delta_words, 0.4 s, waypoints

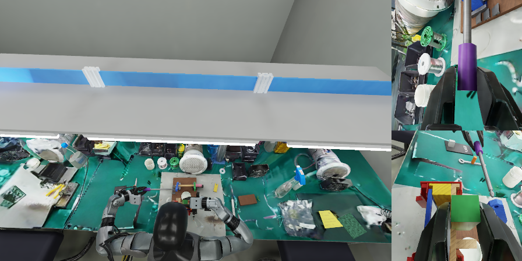R -40 896 252, -91 38 15, 4 -28 96, 21. L -282 954 335, 69 51 52, 1 70 -71, 18. Camera 1090, 2 76 64, 100 -2 0

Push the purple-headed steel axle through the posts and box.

R right 1 up 11 away 5 tipaway 5 cw 2 tipleft 8 close 21 L right 0 tipaway 0 close 18
